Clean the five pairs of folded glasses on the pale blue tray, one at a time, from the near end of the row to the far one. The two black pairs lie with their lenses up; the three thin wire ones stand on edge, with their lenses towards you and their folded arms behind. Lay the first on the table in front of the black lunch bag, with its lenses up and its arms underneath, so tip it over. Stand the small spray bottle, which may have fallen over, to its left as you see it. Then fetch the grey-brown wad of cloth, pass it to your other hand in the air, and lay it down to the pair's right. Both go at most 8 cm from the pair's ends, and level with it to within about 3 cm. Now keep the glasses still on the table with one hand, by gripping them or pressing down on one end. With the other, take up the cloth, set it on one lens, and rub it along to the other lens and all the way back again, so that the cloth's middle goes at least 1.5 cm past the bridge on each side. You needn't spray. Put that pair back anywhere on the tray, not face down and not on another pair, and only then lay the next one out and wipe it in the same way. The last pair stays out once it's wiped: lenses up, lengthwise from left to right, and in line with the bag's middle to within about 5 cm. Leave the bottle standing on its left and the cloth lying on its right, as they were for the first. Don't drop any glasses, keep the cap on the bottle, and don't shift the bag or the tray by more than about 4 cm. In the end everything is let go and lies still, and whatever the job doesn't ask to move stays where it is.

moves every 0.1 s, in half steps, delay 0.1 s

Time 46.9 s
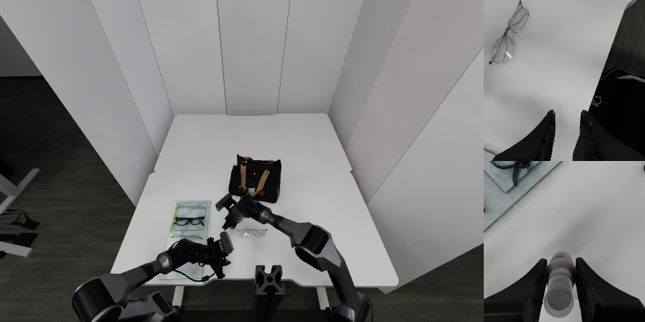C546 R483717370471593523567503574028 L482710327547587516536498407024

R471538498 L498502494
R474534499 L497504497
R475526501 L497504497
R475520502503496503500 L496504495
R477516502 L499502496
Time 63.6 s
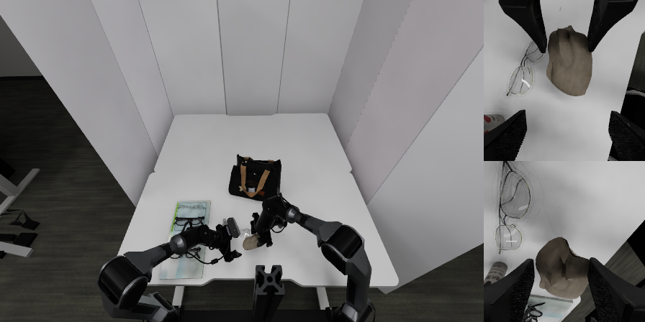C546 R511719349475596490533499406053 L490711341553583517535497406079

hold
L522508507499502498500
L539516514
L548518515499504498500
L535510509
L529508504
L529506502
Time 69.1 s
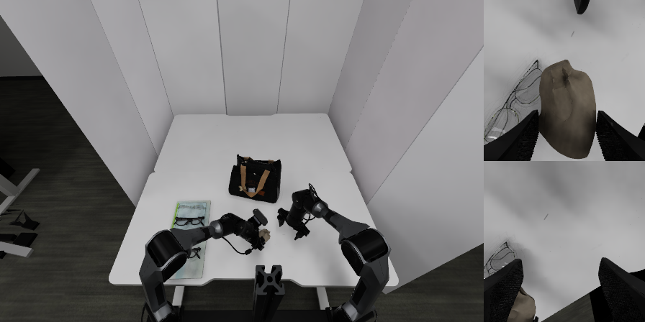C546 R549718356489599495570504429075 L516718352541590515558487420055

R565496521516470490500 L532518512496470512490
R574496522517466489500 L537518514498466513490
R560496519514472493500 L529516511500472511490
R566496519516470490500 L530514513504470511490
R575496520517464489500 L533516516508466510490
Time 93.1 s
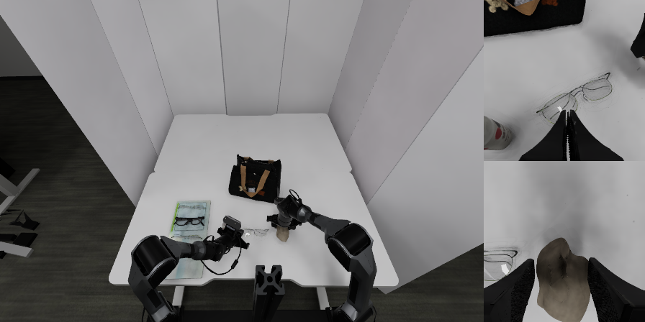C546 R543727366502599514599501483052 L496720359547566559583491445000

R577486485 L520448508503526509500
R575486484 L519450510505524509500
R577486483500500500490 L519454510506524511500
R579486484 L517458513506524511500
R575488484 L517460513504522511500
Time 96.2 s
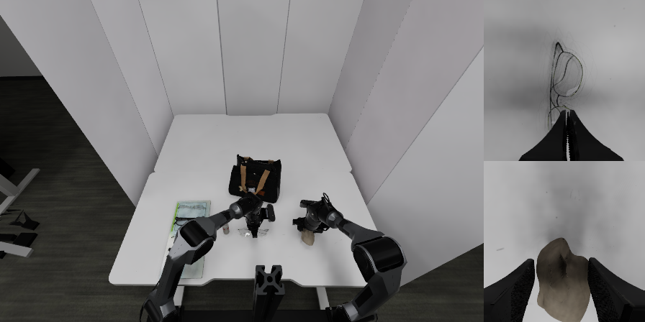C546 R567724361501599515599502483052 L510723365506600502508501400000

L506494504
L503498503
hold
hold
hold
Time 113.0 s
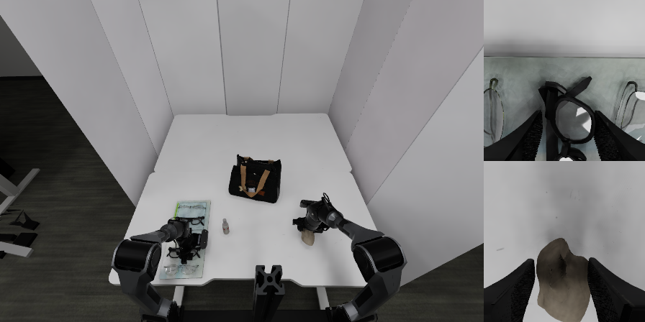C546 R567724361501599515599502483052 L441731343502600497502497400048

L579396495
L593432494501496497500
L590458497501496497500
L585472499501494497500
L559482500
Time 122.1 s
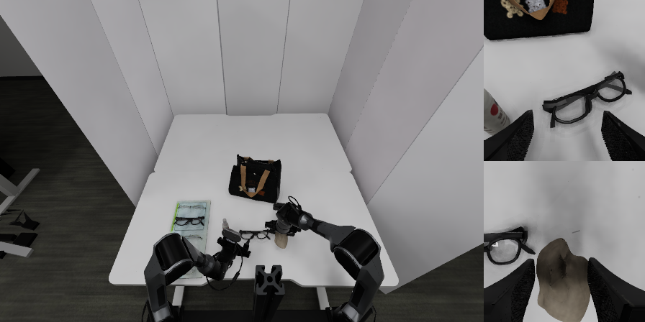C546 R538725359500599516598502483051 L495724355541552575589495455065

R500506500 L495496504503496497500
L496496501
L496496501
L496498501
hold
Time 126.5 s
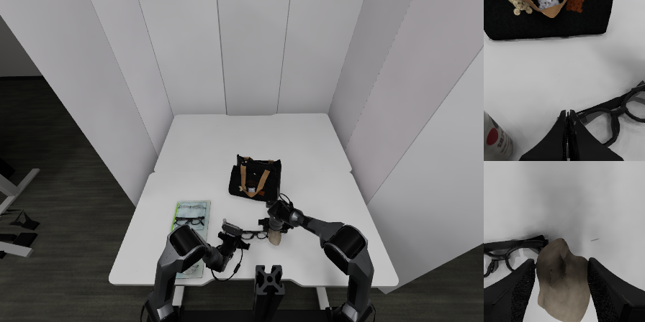C546 R531726363501599516599501484051 L494731365539550577590495457000

R447502525500504500490 L499508496
R464502517 L499506496
R474510509 L496510495499498503500
R481518507 L495514493495500504500
R482522504 L497518492495500504500
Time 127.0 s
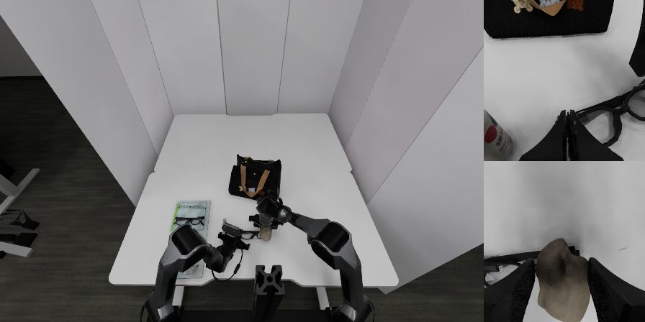C546 R522728368502599516599501483051 L494732365539549578590494458000

R484518504 L497520491493500505500
R485514505 L494522489493500505500
R486512507 L493524488491500505500
R486512507 L495526487489500506500
R488512507 L493530486489500506500
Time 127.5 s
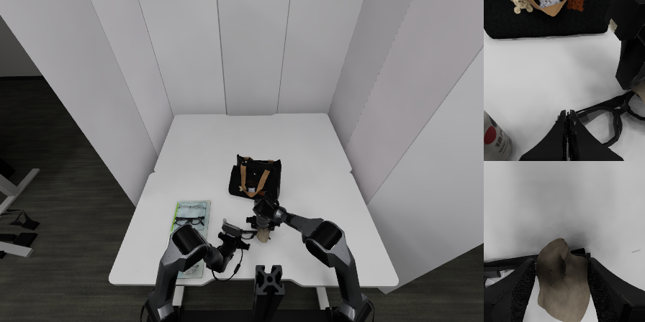C546 R520732368503599514598500482051 L494732365539549578590495458000

R488508507 L493532486489500506500
R491504505 L492530484489500506500
R493504505 L492530484488500507500
R494504502 L492530484488500507500
R494502502 L492530484488500507500
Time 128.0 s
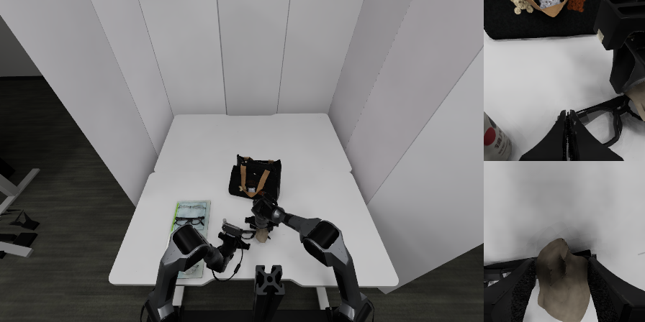C546 R519733368503599514598499482051 L494732365539549578591494458000

R494502502 L492530484488500507500
R494502502 L492528484489500506500
R496502501 L495526485489500506500
L495526485489500506500
L495526485489502506500
L495526485489502506500
L495526485489500506500
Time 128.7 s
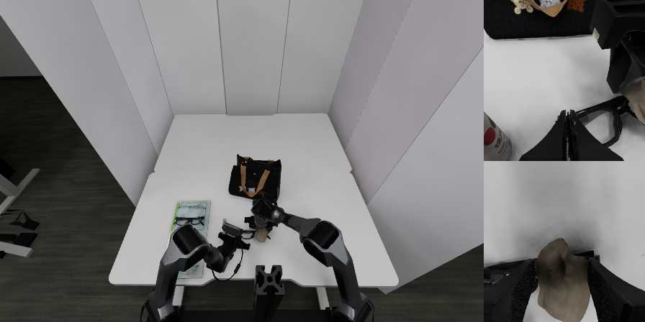C546 R518733369502599515598501482051 L494732365539549578591494458000

L493526486489500506500
R489502500 L493526486489500506500
R477504500 L495526485489500506500
R466504500 L495526485489502506500
R463504496 L495526485489502506500
R464506496 L495526485489500506500
R466506495 L493526486489500506500
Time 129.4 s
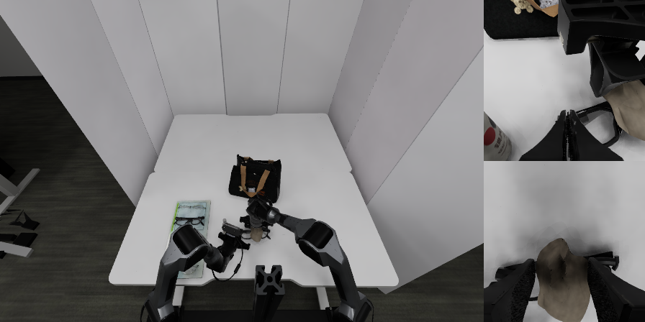C546 R511733370501599517598502483051 L494732365539549578591494458000

R468506494 L493526486489500506500
R472506493 L495526485489502506500
R478504493 L495526485489502506500
R487504494 L495526485489500506500
R490504495 L493526486489500506500
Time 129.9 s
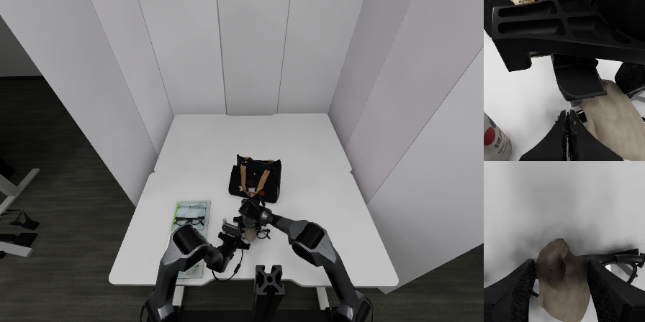C546 R505733370501599517599502483051 L494732365539549578591494458000

R490506495 L493526486489500506500
R487504494 L495526485489502506500
R483504493 L495526485489502506500
R485504493 L493526486489500506500
R485504493 L493526486489500506500
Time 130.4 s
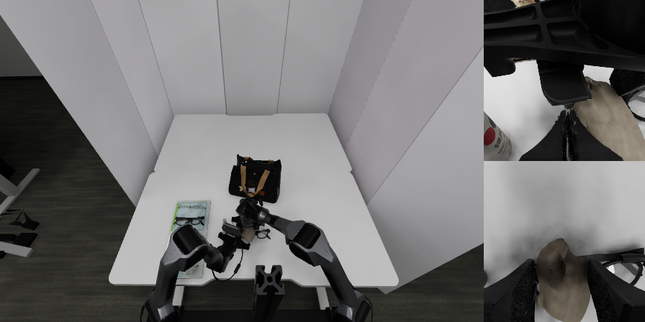C546 R504734370504599516598499482051 L494732365539549578591494458000

R487504492 L493526486489500506500
R487502492 L495526485489502506500
R487502492 L495526485489502506500
R500500500500500500490 L493526486489500506500
L493526486489500506500
L493526486489500506500
L495526485489502506500
L495526485489502506500
L495526485489500506500
L493526486489500506500
L493526486489500506500
L495526485489502506500
L495526485489502506500
L495526485489502506500
L493526486489500506500
R514500503499500503490 L493526486489500506500
R528500507 L493526486489500506500
R543500506 L495526485489502506500
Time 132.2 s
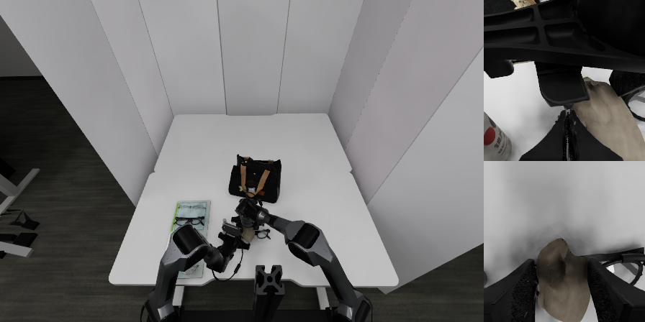C546 R504734370504599516598499482051 L494732365539549578591494458000

R553498504 L495526485489502506500
R565498502 L495526485489502506500
R571500502496504495490 L493526486489500506500
R571500502496504495490 L493526486489500506500
R566500500496504495490 L493526486490500508500
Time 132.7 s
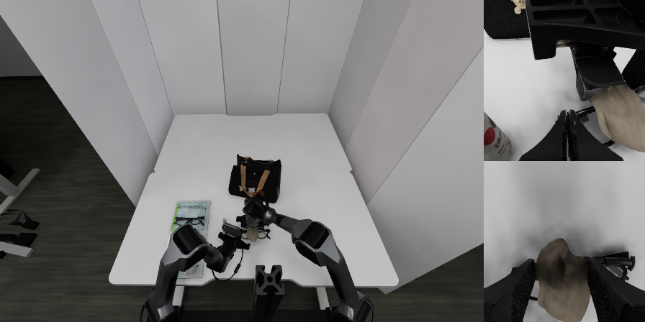C546 R510733370500599517598503483051 L494732365539549578591494458000

R559502500496502495490 L495526485490502508500
R547502500496502495490 L495526485490502508500
R542500500496502495490 L493526486489502506500
R542500500496502495490 L493526486489502506500
R546500498496502495490 L493526486490502508500
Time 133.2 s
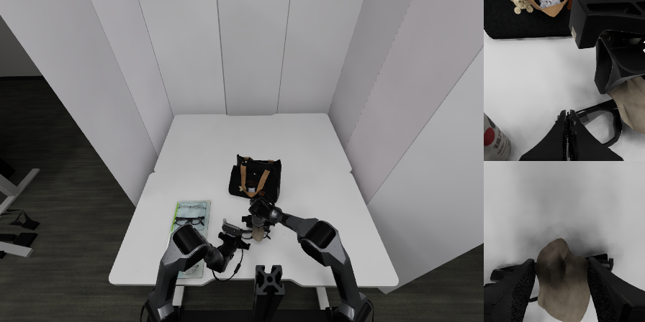C546 R515733370500599517598503483051 L494732365539549578591494458000

R546500498496502495490 L493526486490500508500
R546500498496502495490 L493526486490500508500
R540500498496504495490 L493526486490502508500
R533500499496504495490 L492526484489502506500
R530500500496502495490 L492526484489500506500
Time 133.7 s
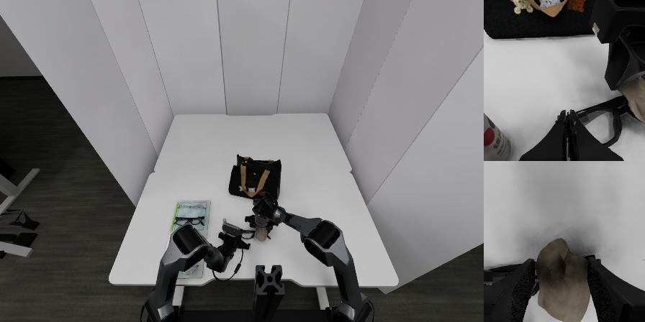C546 R518733370500599517598503483051 L494732365539549578591494458000

R530498500496502495490 L493526486490502508500
R529498498496502495490 L493526486490500508500
R500500500500500500490 L493526486490502508500
R500500500 L492526484490502508500
L492526484489502506500
L492526484490502508500
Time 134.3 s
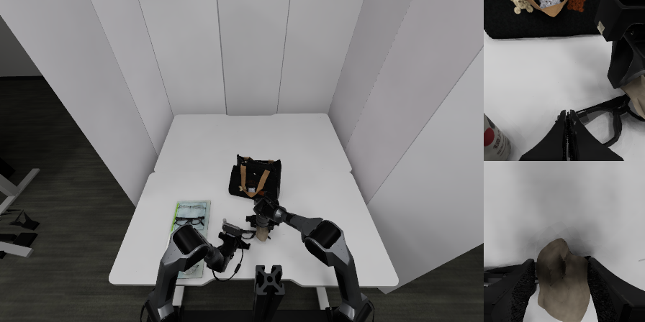C546 R519733370501599517598502482051 L494732365539549578591494458000

L493526486490500508500
L491526486490500508500
L492526484490502508500
L492526484489502506500
L493526486489502506500
L492526484490502508500
L490526484490500508500
L491526486490500508500
R502474499 L493498488495502504500
R504448501 L495470491501502502500
R532444499 L496454478497508503500
R556446501501500502490 L502438470496514506500
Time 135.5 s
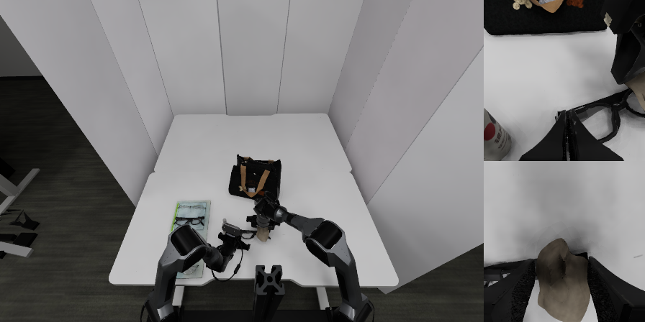C546 R521729369502599515599501483051 L494731363539552575590494457000

R565460502 L506436470498516505500
R571476498 L513450470495520508500
R574484493 L515462471493524509500
R566486493503498503490 L516470473493522509500
R566486495 L518468479495524508500
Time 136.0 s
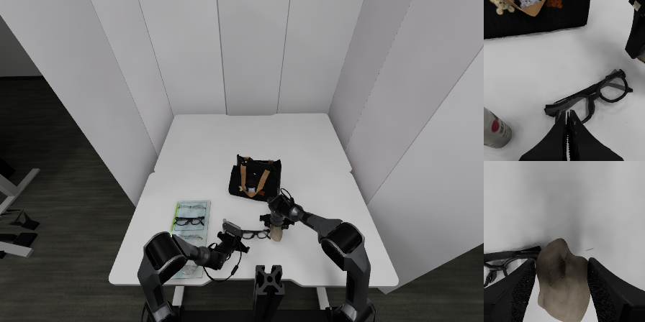C546 R537726366503599513598499482051 L495724356546561565584494446000

R569484496505498502490 L522464484497528510500
R565486498505498502490 L521464486497526510500
R567486497505498502490 L521466488498526511500
R571486496505498502490 L522468490498528511500
R565486498505498502490 L519470493500526511500
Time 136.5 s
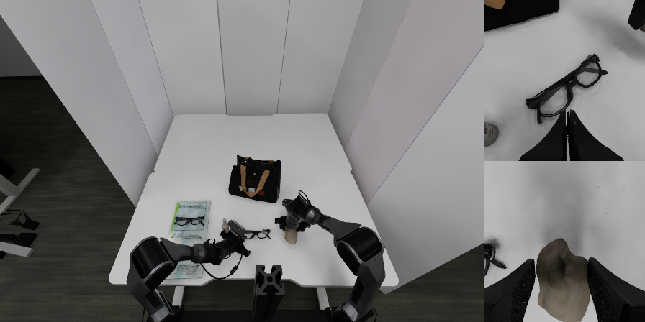C546 R552726363503599512598499483051 L499721352550569552575496434000

R567488497505498502490 L518472496500526513500
R571488498505498502490 L518472498500526513500
R567488497505498502490 L517472500502524512500
R539488503507498502490 L520472501501528515500
R514488510508498504490 L521474505500532519500
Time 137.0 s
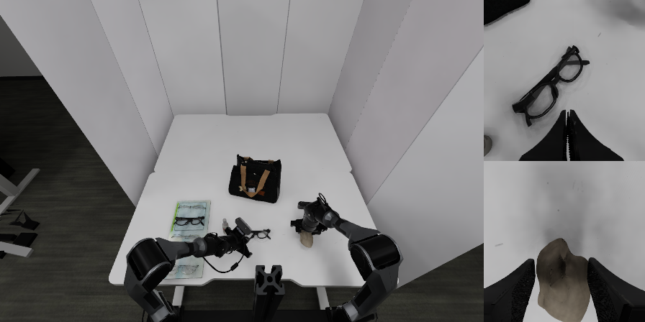C546 R568725359503599511598499483051 L502719350550578538561499421000

R500488513508498504490 L522478509499534522500
R495486515508498504490 L521486512496534525500
R497486514505500502490 L518492515497534527500
R497488514505500502490 L517492517498534529500
R496488512 L516494522498534529500
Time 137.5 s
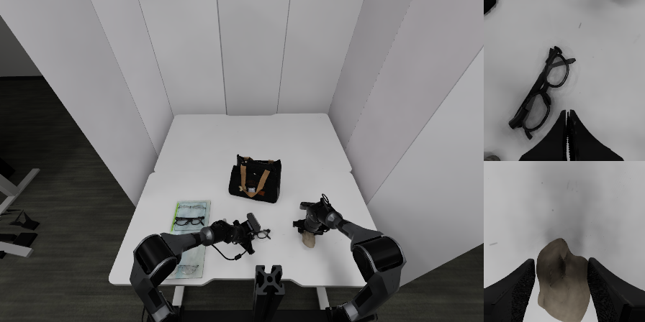C546 R568725359503599512599499484051 L507718352542588522541503409000

R497490510 L516496526498534529500
R498492507 L517498530498534529500
R499496504 L516500533498532530500
L514500533498530529500
L512500532499526526500
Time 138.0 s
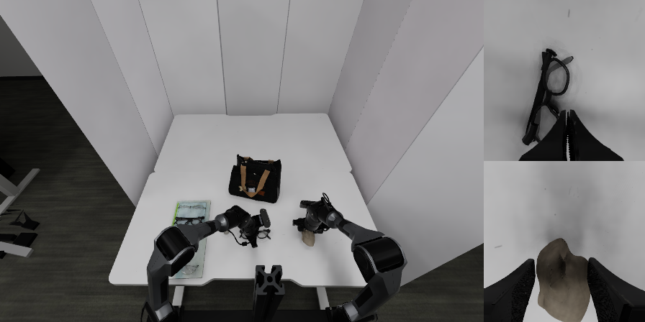C546 R568724361502599514599500484051 L511720358525596510520505402000

L511498526499524522500
L510496522502520516500
L511494517502518512500
L512492517502516510500
L512492517502516510500
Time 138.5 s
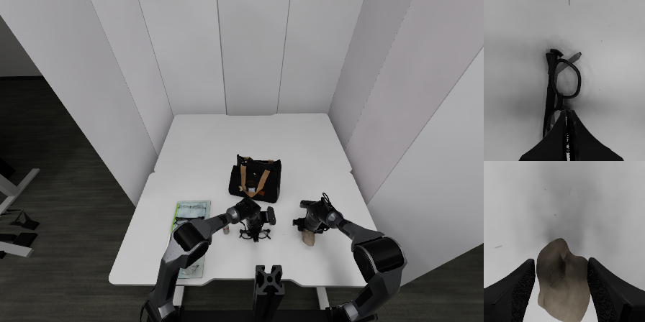C546 R568724361502599514599500484051 L512722362514599505509504400000

L512492517502516510500
L510490511503512508500
L508488505503508503500
L508486504504506499500
L508484504504506499500
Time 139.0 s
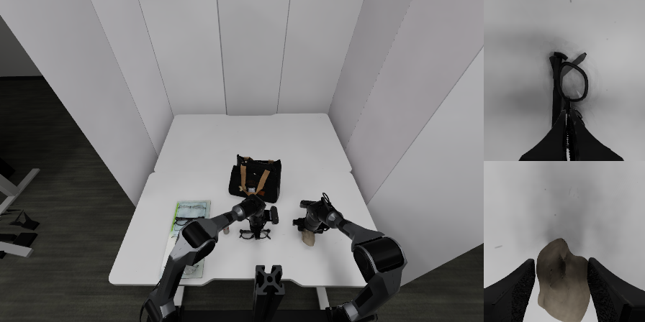C546 R568724361502599514599500484051 L514723364508600503503503400000

L508484504503506497500
L508486504503504497500
L507488502
L505488502
L505490502
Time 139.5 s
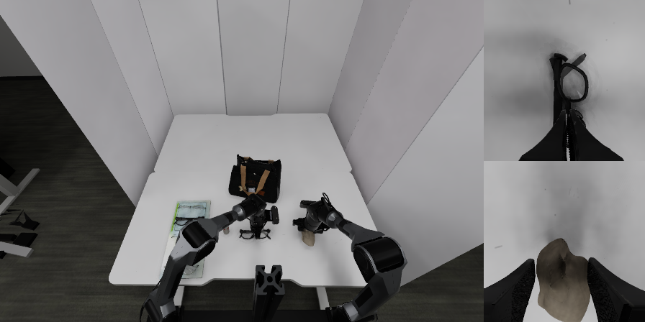C546 R568724361502599514599500484051 L514723364508600503501503400000

L503492501
L501494502
hold
hold
hold
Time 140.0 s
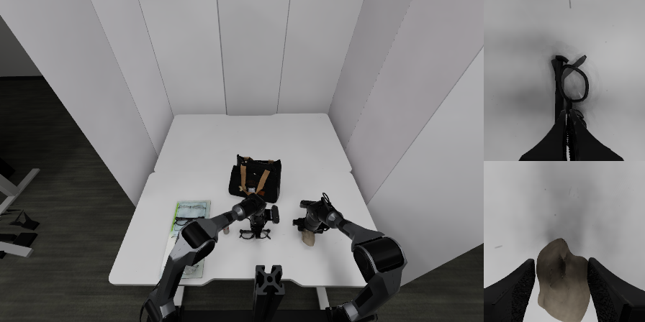C546 R568724361502599514599500484051 L514722365509600504501504400000

hold
L500500500500500500540
L500500500500500500540
L500500500500500500540
L500500500500500500538
L500500500500500500525
L500500500500500500510
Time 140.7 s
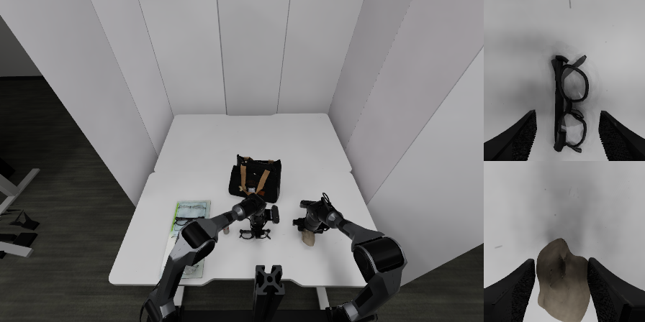C546 R568724361502599514599500484051 L514722365509600504501504400064

hold
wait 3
L511524500498498505500
L520542501495496508500
L523554498491496510500
L513544495493496509500
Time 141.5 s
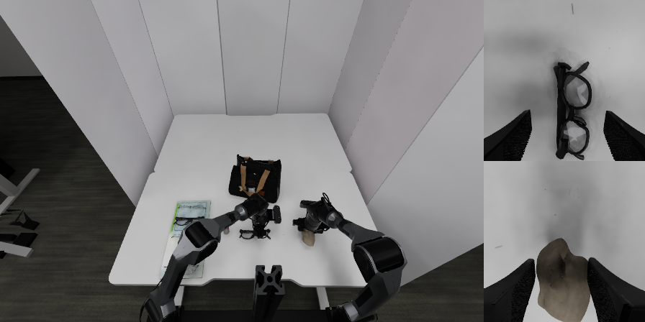C546 R568724361502599514599500484051 L517724365508600504501504400070

L505540496494496506500
L503534497496496506500
L504536499496496506500
L501534497495496504500
L501530497495498504500
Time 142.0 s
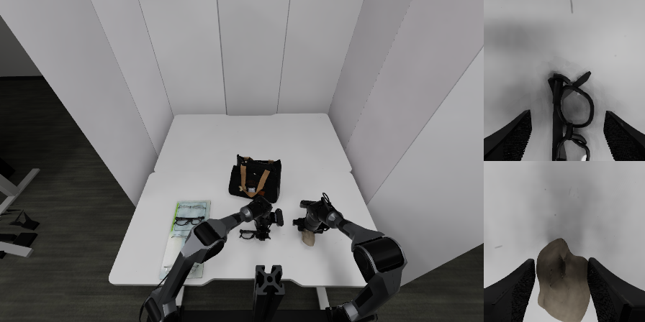C546 R568724361502599514599500484051 L519731365504600501502501400070

L501528497497498503500
L501526497497498503500
L501526497
L502524499
L502518499
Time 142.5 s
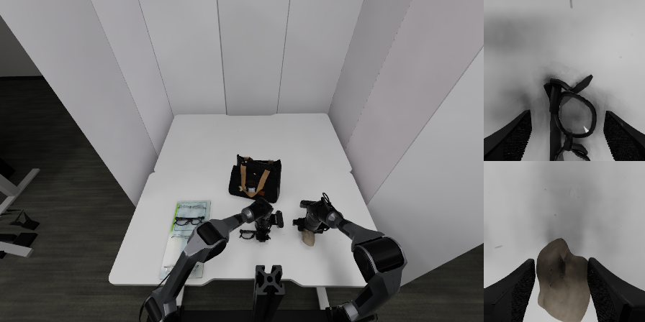C546 R568724361502599514599500484051 L519735365503600499502499400070

L502514499
L502510499
L502510499
L501510497
L502510499
L502508499
L502506499
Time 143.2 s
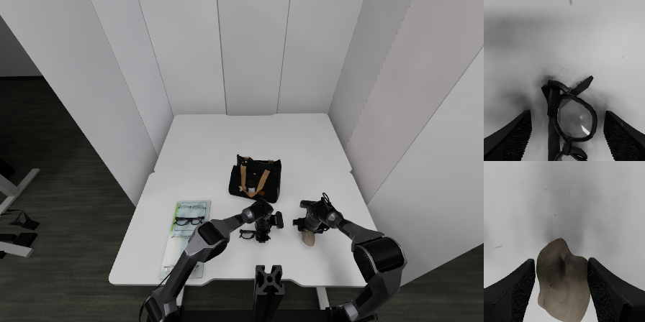C546 R568724361502599514599500484051 L518736365502600498502498400070

hold
hold
hold
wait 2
L500500500499500503472
L498500501499500503472
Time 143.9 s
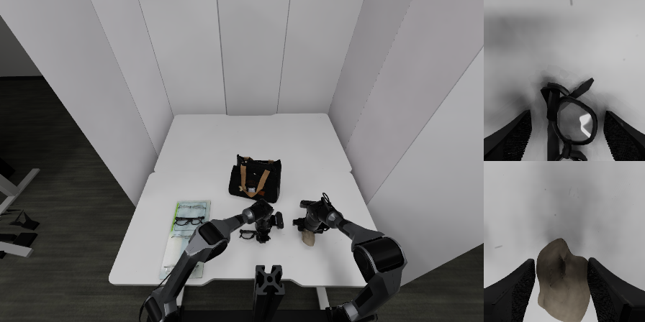C546 R568724361502599514599500484051 L519737365502600498503498400064

L497500499499500503485
L497500497498500501494
L497500497498500501494
L497500497499500503494
L491454488503500497504
L489408476507500491500
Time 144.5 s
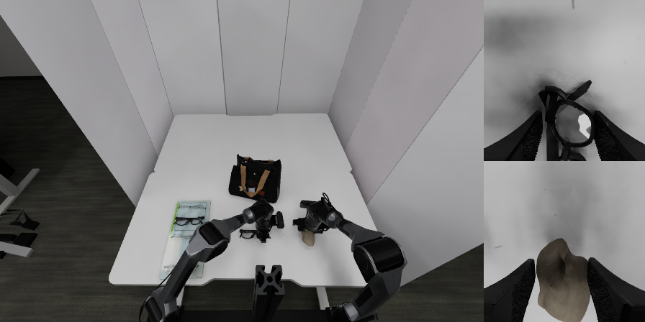C546 R568724361502599514599500484051 L519736365502600498503498400048

L474404463509500488500
L459422457509500488500
L447450453507500491500
L464472471506498494500
L460484472504498494500
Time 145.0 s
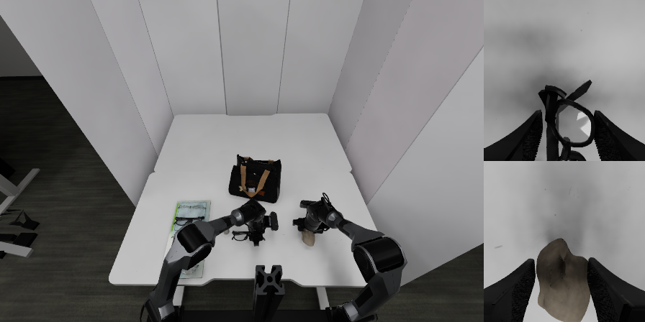C546 R568724361502599514599500484051 L510721355506600501503501400048

L451490469504500494500
L437494461504500494500
L451494475504500494500
L448494479505500496500
L441494479
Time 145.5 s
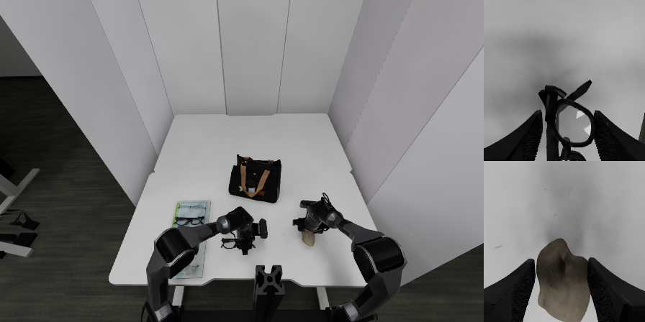C546 R568724361502599514599500484051 L499720347507600502503502400048

L428494473502502499500
L445496482
L442496487
L434496488
L422496484502502499500
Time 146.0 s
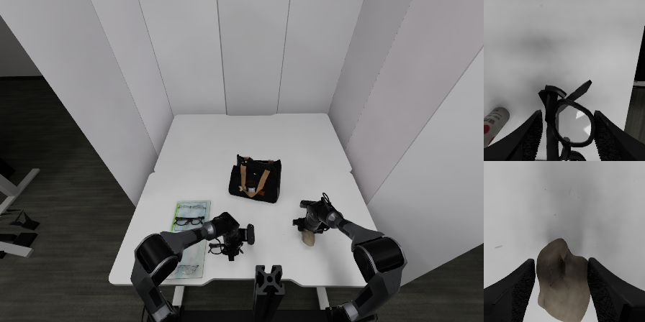C546 R568724361502599514599500484051 L485720341505600501503501400048

L441496489
L440498494
L434498498499500498500
L421498499
L440498498
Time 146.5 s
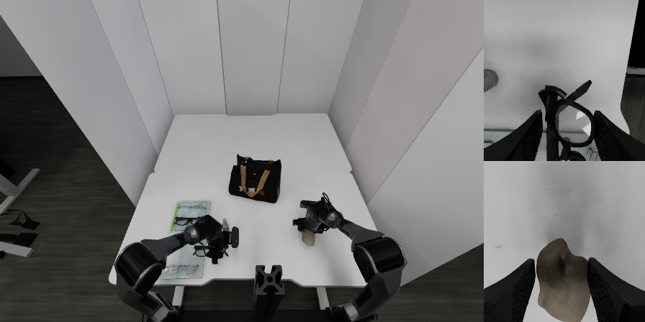C546 R568724361502599514599500484051 L469719339504600500503500400048

L439498503499502498500
L432498507
L421498510498502501500
L439500507
L441510508
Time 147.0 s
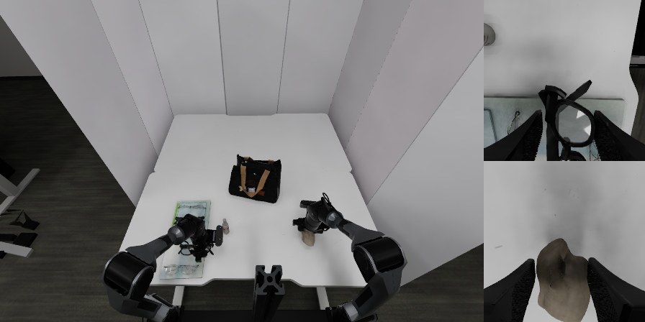C546 R568724361502599514599500484051 L455719341503600500502500400048

L435520509
L429526511497500499500
L448522510
L469534507
L482542504
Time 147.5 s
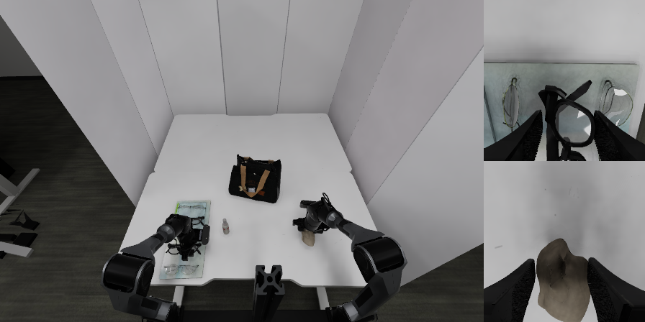C546 R568724361502599514599501484051 L443723343502600498502498400048

L491546503
L493540505
L495534504
L494528502
L496524501
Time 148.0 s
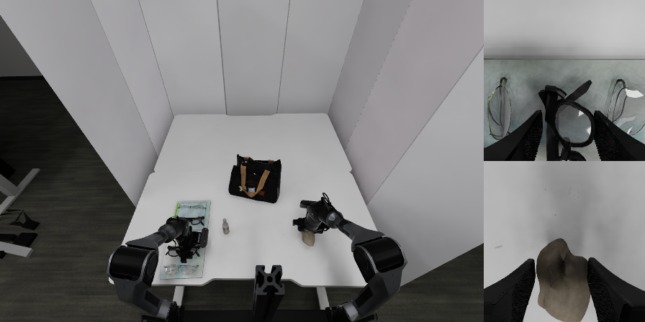C546 R568724361502599514599501484051 L441729343502600498501498400048

L496522501
L496522501
L496522499
L496516499
L498512501
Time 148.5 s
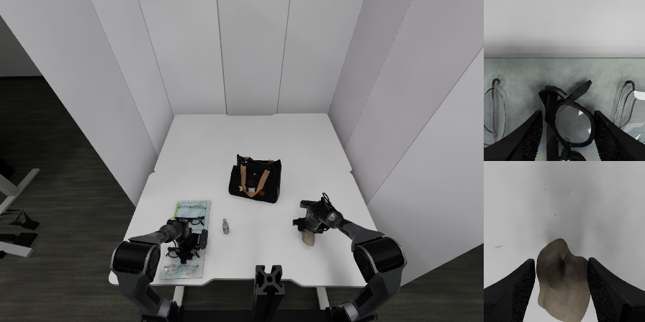C546 R568724361502599514599501484051 L440733343503600498501498400048

L500508500
L500506500
L499504498
L499504498
L500504500
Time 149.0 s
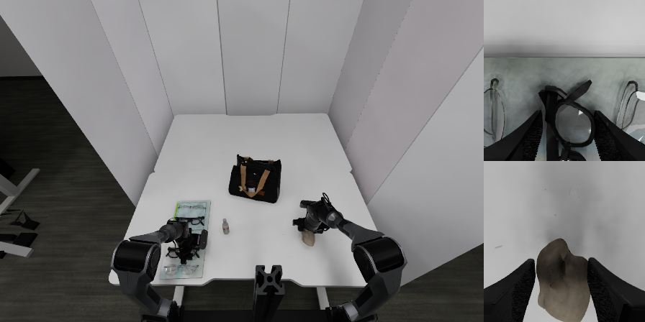C546 R568724361502599514599501484051 L440734343503600498502498400048

hold
hold
hold
hold
L499500498501500502515
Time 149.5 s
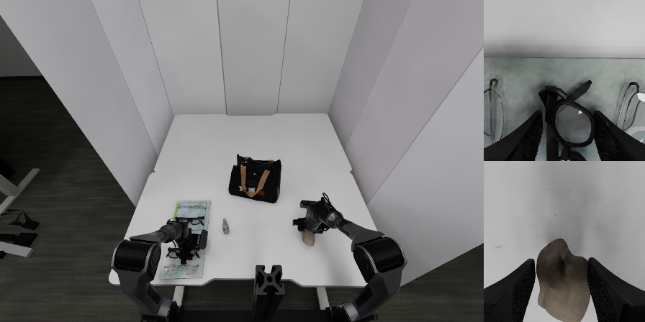C546 R568724361502599514599501484051 L440734343503600498502498400048

L499500498501500502515
L500500500501500502509
hold
hold
hold
